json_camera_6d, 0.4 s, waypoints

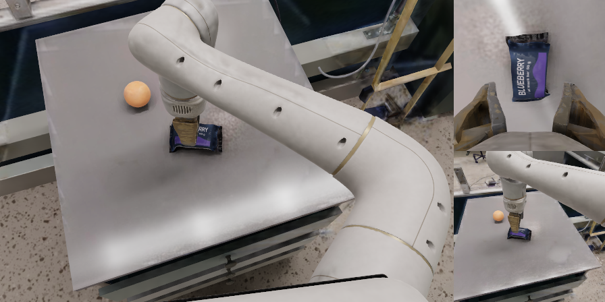R -69 -56 749, 1 40 92, -9 91 -40, 76. Camera 740, -1 -40 -91
{"arm": {"position": [-0.069, -0.056, 0.749], "rotation": [0.996, 0.079, -0.049, -0.092, 0.912, -0.400], "gripper": 0.076}}

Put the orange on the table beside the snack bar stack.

{"arm": {"position": [-0.071, -0.062, 0.739], "rotation": [0.996, 0.083, -0.045, -0.094, 0.913, -0.398], "gripper": 0.077}}
